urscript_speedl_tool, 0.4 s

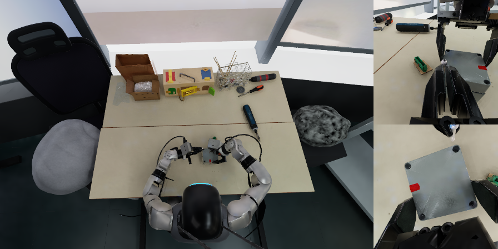R 134 983 265, -50 86 -4, -5 2 100, 75. L 68 956 288, 95 15 26, 27 -2 -96, 3. Camera 1040, -1 91 41, 100 1 0

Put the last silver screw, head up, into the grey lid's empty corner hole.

speedl(in_tool([0.000, 0.000, 0.000, 0.00, 0.00, 0.00]), a=5) # right
rq_move(36) # right
speedl(in_tool([-0.001, 0.000, 0.001, 0.00, 0.00, 0.00]), a=5) # left
rq_move(255) # left
